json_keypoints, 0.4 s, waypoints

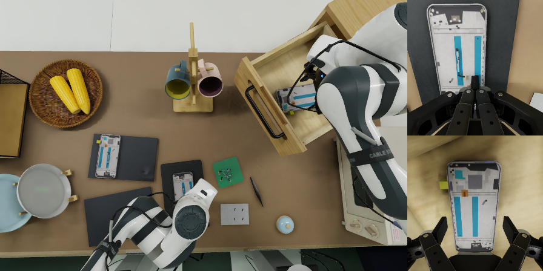R 692 -312 236, -1 1 -100, 99 16 -1, 88. L 363 47 30, 1 2 -100, 10 -99 -2, 1. Camera 468 28 873, 16 -4 -99, -2 -100 3
{"right": {"points": [692.7, -313.0, 355.6, 638.7, -321.0, 236.0, 744.8, -303.4, 235.3]}, "left": {"points": [361.5, 45.1, 149.9, 363.8, 36.7, 29.8, 361.6, 57.9, 30.1]}}

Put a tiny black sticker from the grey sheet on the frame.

{"right": {"points": [692.7, -312.9, 355.7, 639.1, -320.9, 235.9, 744.9, -303.5, 235.4]}, "left": {"points": [362.3, 43.9, 153.2, 363.0, 33.9, 33.2, 361.1, 53.8, 33.2]}}
